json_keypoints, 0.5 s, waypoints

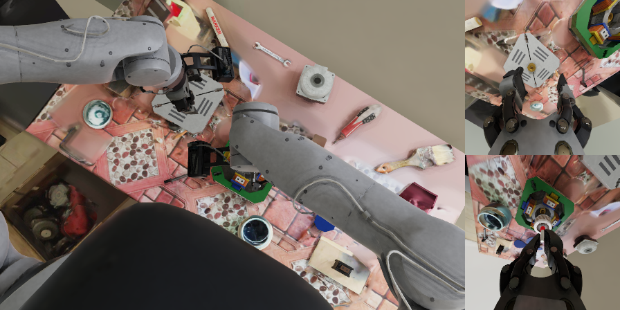R 331 50 137, 0 0 -100, 84 54 0, 7. L 381 236 112, 10 -21 -97, -74 -67 7, 61. Camera 198 8 1078, 13 8 -99, 54 -84 0
{"right": {"points": [330.8, 50.3, 257.1, 319.5, 42.9, 137.1, 342.0, 57.4, 137.1]}, "left": {"points": [369.0, 260.7, 228.6, 350.5, 208.6, 114.6, 410.5, 262.7, 108.9]}}

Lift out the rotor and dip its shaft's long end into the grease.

{"right": {"points": [334.5, 3.4, 257.8, 325.3, 34.0, 141.6, 342.2, 44.2, 144.7]}, "left": {"points": [350.3, 271.7, 226.7, 335.2, 188.1, 132.6, 404.1, 230.1, 119.8]}}
